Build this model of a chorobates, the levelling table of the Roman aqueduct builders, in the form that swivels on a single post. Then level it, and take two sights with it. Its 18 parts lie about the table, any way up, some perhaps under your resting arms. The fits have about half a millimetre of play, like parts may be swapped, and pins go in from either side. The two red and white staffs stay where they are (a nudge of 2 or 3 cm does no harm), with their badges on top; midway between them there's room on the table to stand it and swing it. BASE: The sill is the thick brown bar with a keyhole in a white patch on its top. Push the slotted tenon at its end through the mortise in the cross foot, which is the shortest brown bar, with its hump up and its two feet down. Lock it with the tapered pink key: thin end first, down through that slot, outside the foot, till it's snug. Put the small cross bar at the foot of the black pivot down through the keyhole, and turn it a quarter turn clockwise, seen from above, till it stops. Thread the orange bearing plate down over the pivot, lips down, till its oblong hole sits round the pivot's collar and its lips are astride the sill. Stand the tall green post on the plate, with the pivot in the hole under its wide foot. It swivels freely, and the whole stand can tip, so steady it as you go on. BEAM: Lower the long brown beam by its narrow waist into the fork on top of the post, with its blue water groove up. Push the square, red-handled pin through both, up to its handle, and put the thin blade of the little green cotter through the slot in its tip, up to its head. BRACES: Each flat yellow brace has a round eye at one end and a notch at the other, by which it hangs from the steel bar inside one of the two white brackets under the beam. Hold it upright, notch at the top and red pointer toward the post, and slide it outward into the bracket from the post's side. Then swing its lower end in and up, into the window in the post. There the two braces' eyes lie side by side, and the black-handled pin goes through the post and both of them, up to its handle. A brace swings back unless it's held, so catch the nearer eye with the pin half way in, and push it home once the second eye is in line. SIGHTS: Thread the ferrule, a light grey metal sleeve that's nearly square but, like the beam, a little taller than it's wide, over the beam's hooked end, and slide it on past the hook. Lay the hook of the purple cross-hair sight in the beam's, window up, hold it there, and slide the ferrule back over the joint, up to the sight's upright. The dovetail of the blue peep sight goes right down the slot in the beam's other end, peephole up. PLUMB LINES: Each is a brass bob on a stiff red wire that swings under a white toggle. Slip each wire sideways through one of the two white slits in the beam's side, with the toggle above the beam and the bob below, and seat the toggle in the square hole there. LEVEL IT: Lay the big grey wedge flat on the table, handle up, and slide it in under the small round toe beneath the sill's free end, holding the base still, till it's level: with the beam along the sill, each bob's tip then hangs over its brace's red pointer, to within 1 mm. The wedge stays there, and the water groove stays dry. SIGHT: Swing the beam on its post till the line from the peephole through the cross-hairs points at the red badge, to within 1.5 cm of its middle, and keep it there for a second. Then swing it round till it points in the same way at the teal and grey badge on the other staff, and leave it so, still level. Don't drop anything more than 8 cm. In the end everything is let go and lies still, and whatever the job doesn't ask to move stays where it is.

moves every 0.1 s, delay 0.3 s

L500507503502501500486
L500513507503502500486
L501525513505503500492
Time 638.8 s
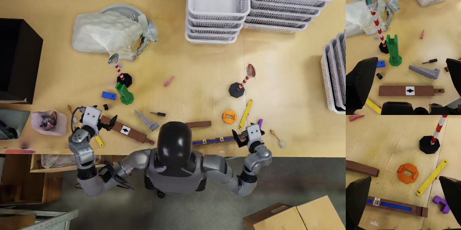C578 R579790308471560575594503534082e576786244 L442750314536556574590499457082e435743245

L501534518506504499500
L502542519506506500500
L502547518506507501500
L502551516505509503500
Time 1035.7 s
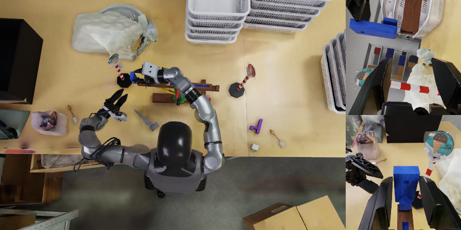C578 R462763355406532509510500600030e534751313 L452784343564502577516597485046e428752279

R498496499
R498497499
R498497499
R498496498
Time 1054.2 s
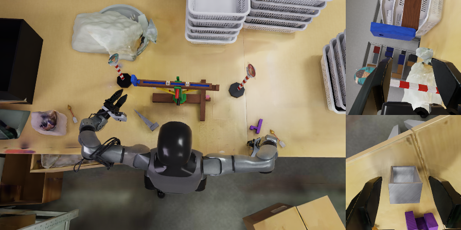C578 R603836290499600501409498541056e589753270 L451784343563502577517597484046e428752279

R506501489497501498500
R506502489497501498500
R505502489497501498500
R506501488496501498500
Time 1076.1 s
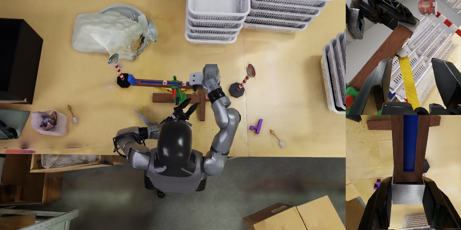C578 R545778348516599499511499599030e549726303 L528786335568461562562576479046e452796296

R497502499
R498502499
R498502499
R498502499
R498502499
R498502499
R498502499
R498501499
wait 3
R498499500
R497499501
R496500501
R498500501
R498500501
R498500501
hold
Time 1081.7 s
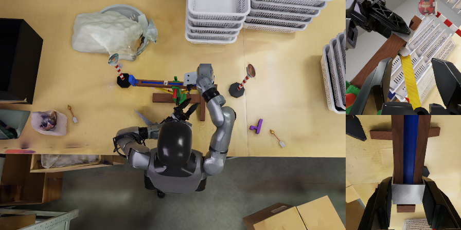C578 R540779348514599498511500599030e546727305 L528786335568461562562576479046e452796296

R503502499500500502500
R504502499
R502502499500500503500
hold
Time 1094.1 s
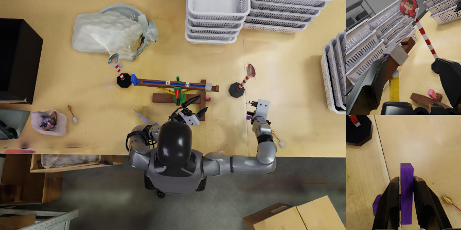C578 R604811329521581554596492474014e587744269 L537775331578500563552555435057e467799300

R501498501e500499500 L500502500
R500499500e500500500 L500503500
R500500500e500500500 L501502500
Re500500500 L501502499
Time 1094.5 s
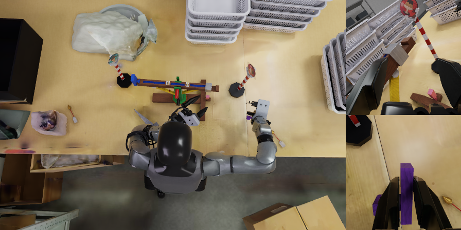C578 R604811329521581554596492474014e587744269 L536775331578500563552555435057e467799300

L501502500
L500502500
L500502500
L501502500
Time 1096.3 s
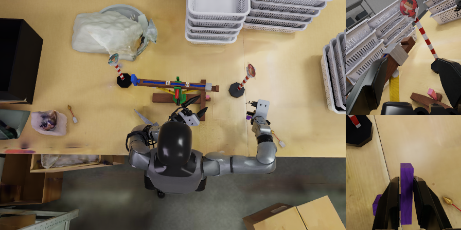C578 R603810329522581555596492474014e587744269 L536775331578501563552555435057e467799300

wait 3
R496495502502499500490 L501498503498502501500
R491489505505498499490 L502497506495503503500
R483481508509498499490 L504495512490506506500
R478479509512498498490 L505496516486508510500
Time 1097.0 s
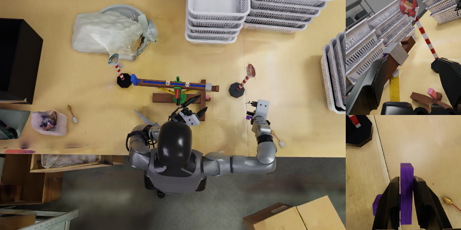C578 R603810329522581555596492474014e587744268 L536775331578501563551555435057e468798301

R478484502511499499490 L504495520482511513500
R479491497509498499490 L502495523478512515500
R476477508514496498490 L500495522475513516500
R475474511516496497490 L498497521474513516500
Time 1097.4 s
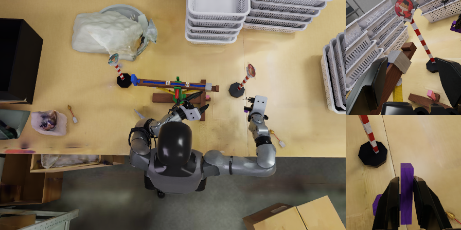C578 R598800335522571567597493476014e586741265 L539771334583513554541552425057e472792307

R471468513521494496490 L496500517475512515500
R467461514525493495490 L496502515477512513500
R464455513529492495490 L496506511479512512500
R461453512531492495490 L495509511480512512500e496464503
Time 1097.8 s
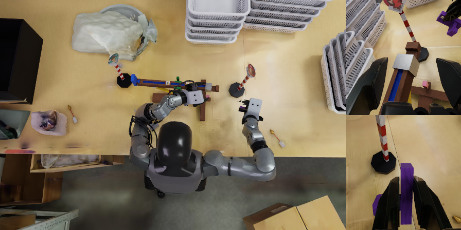C578 R591793336522559578597494477014e584739262 L539768341585540534519537409057e473775317

R460451511533491494490 L495511509483510510500e499472501
R458450510534491494490 L495511508486508508500
R457452508532491495490 L495511505490505506500
R459455506529492495490 L495507505493504504500
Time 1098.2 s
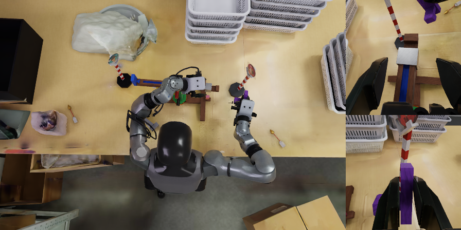C578 R580777340520527594598494481014e584739261 L538769345580559510500517401057e471762320

R464461505524493496490 L497504504495503503500
R468465504520494497490 L498502505496502502500
R475478502514496497490 L498500505
R477488502510496498490 L498499504499500500500
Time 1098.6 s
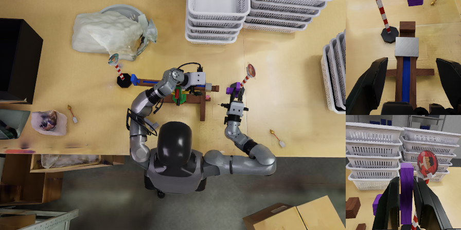C578 R568762344513491599599493486014e586743268 L537773345576565495491503400057e473758320

R481498501505497499490 L498497503
R484503501503497499490 L499497503
R488505500 L499496503
R489505500 L499496503
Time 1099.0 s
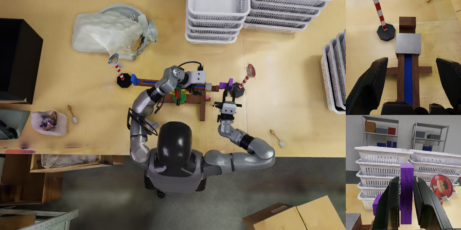C578 R560755345509475596599493489014e587747274 L537775346574566491489499401057e474757320

R492503499 L499496503
R493502499 L499496503
R495501499 L499496503
R495501499 L499496503
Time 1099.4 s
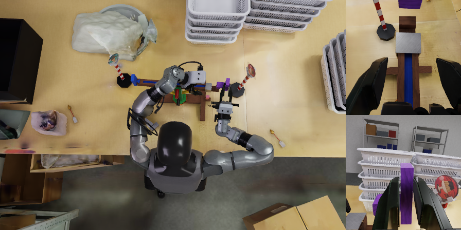C578 R558756345508473596599492489014e587749277 L537775346574566491489499401057e474757320

R495501499 L499496503
R495501499 L499496502
R495501499 L499496502
R495501499 L499496502
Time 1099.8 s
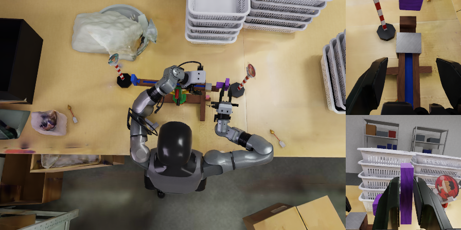C578 R558756345509473596599491489014e587749277 L537775346574566491489499401057e474757320

R495501499 L499496502
R495500500 L499496502
R496500500 L499496502
R498500500 L499497502
L500498501
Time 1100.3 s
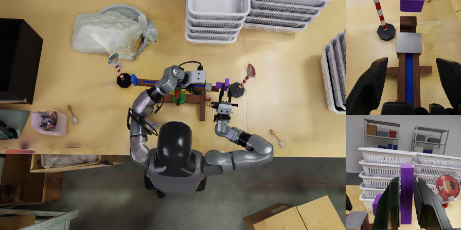C578 R557756345508473596599491489014e587749278 L537775346574566491489499401057e474757320

hold
hold
hold
hold
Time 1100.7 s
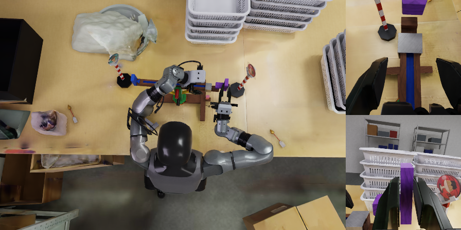C578 R557756345507473596599491490014e587750278 L536774347575566492489500401057e474756320

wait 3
R499503500
R498505501500500501490
R499507501
R501505501
R502505501
R501505501499500500490
R501506501
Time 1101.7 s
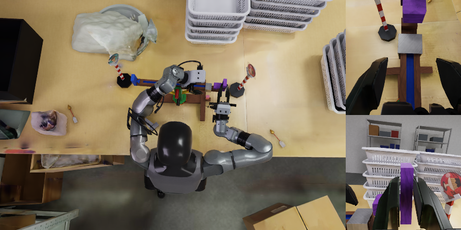C578 R556758345506473596599493491014e587751279 L536774347575566492489500401057e474756320

R501506501
R501505501
R500504501
R500504500
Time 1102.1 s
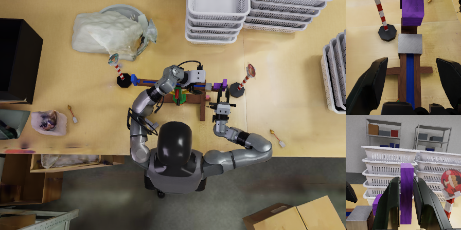C578 R556759346507473596599493491014e587752280 L536774347575566492489500401057e474756320

R501506500500500500490
R501506501
R501505501
R501504501
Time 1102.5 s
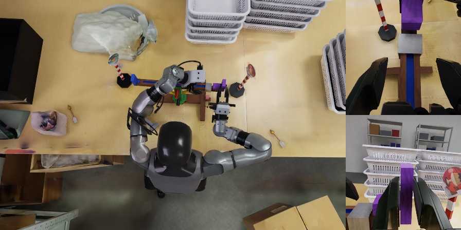C578 R555761346506474596599493492014e587753280 L536774347575566492489500401057e474756320

R500503500
R498502500
R497502500
R497502500
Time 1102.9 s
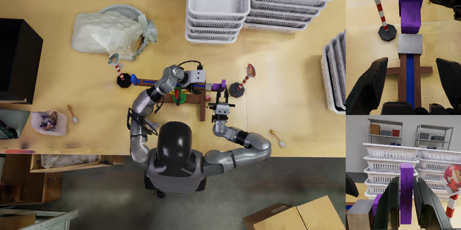C578 R555762346506473596599493492014e587754281 L536774347575566492489500401058e474756320

hold
hold
hold
hold
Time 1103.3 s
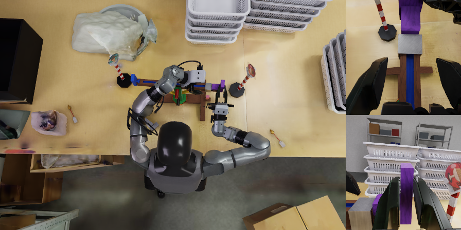C578 R554763346506474596599494492014e587755282 L536774347575566492489500401058e474756320

R500501500
R500502500
R501503500
R502504500
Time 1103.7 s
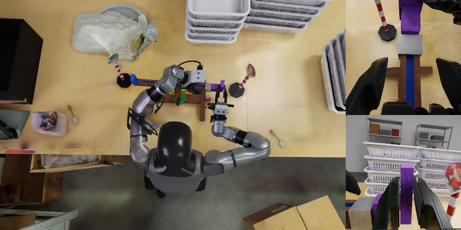C578 R554763346506474596599493492014e586755282 L536774347575566492489500401058e474756320

R502505500
R501505500
R501504500
R501502500
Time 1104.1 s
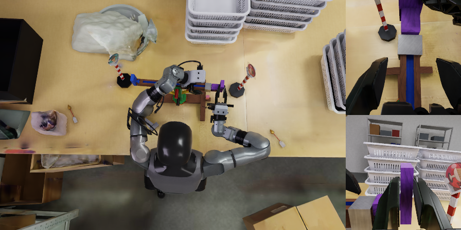C578 R554764346506473596599493492014e586755282 L536774347575566492489500401058e474756320

R501502500
R501502500
R501502500
R501502500
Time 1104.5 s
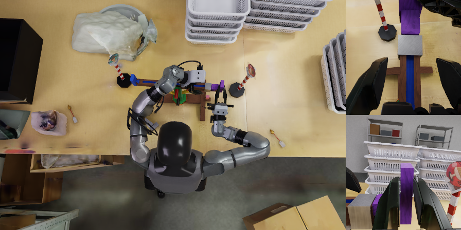C578 R554764346506473596599493492014e586756283 L536774347575566492489500401058e474756320

R501502500
R501502500
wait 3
R500502500
R501503500
R501504500
R501503500
R500502500
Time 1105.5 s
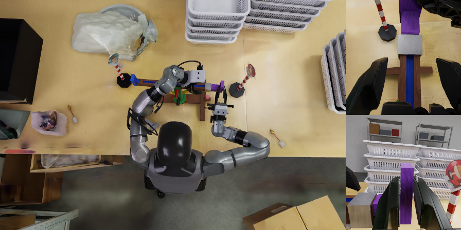C578 R554765346506474596599493492014e586756283 L536774347575566492489500401058e474756320

hold
R499500500
R499499500
hold
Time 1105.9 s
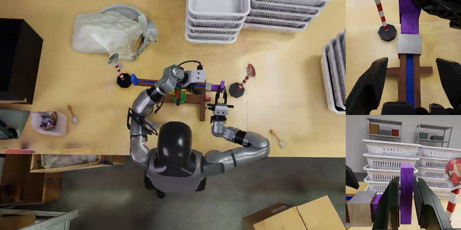C578 R555766346506473596599493491014e586757283 L536774347575566492489500401058e474756320

hold
hold
hold
hold
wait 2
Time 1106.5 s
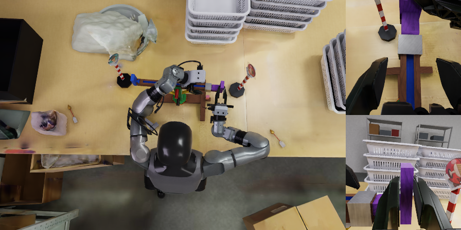C578 R554766346506473596599493492014e586757283 L536774347575566492489500401058e474756320

L496498501
L492496502
L491495502
L493496501501502501500
L496498499
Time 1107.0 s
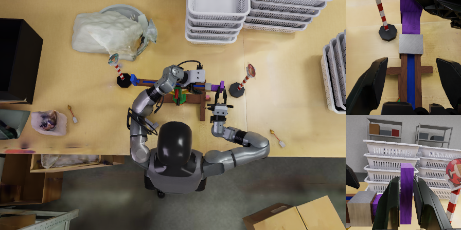C578 R554766346506473596599493492014e586757283 L536774347575566492490500400058e474756320

L498500500
L499502501
hold
hold
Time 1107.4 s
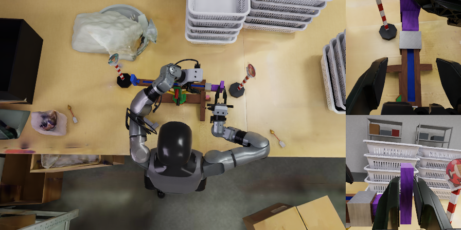C578 R554766346506473596599493492014e586757283 L534772347575566492489500401058e472755319

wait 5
L506505499
L511510499
L513512500
L512512501
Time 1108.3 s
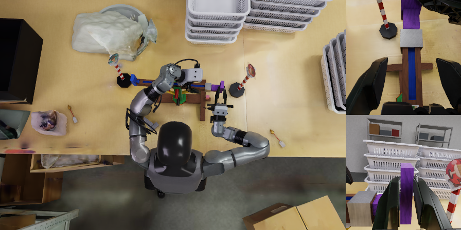C578 R554766346506473596599493492014e586757283 L534772347574566492488501401058e473755319

L509510501
L507508501
L505505501
L503504501
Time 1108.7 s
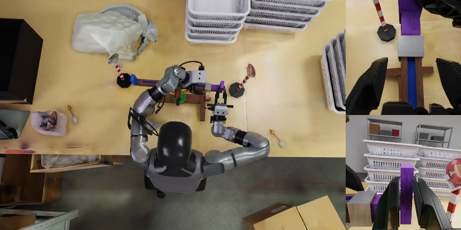C578 R554766346506473596599493492014e586757283 L538776347574566491488500401058e475757320

L501503501
L500502501
hold
hold
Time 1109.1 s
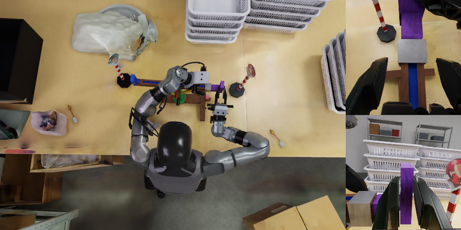C578 R554766346506473596599493492014e586757283 L540777347574566491488500401058e477758319

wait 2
L500501500501500501495
L500501500501500501495
L500500499500500500495
L501499499500500500495
L501499499500500500495
L500499499500500500495
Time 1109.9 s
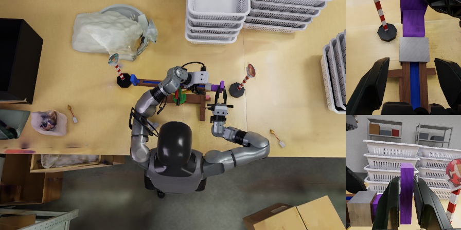C578 R554766346506473596599493492014e586757283 L540778347574567492488501401053e477758319

L500499499500500500495
L500499499500500500495
L500499500500500500495
L500499499500500500495
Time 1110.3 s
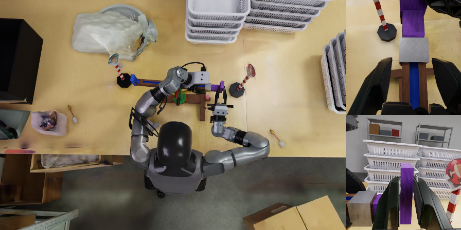C578 R554766346506473596599493492014e586757283 L540778347574567492488501401046e477758319

L500499500500500500495
L500499499500500500495
L500499499500500500495
L500499499500501500495
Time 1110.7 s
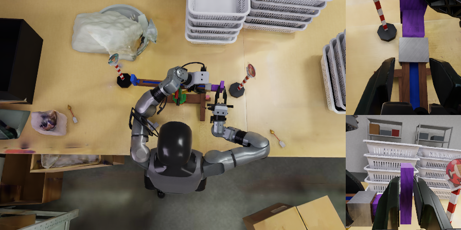C578 R554766346506473596599493492014e586757283 L540778347574567492488501401039e477758319

L500499500500501500495
L500499500500500499495
L500498500500500500495
L501498499500500500495
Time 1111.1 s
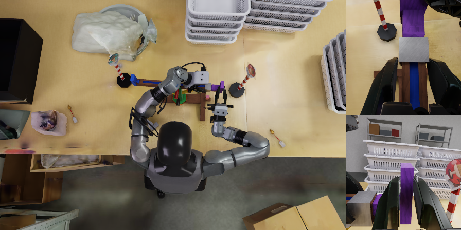C578 R554766346506473596599493492014e586757283 L540778347574567492489501401032e477758319

L500498499500500500495
L500498499500500500495
L500498499500500499508
L500498499
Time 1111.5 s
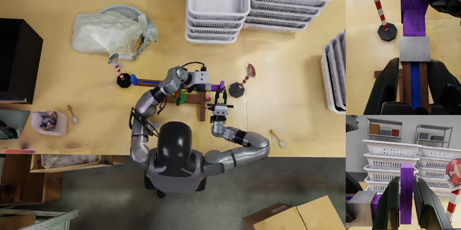C578 R554766346506473596599493492014e586757283 L540778347574567492489501401030e477758319

L501498499
L500498499
L500498499
L500498499
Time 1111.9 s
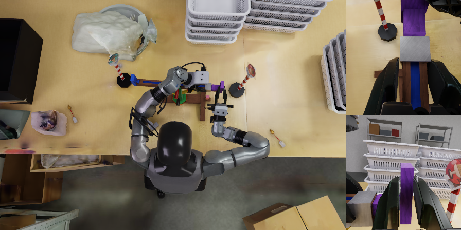C578 R554766346506473596599493492014e586757283 L540778347574567492489501401030e477758319

L500498499
L500498499
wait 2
L502498499
L503498499
L504498499
L505498499
L505498499
L505497499500500499500
L506497499
L506497499500500498500
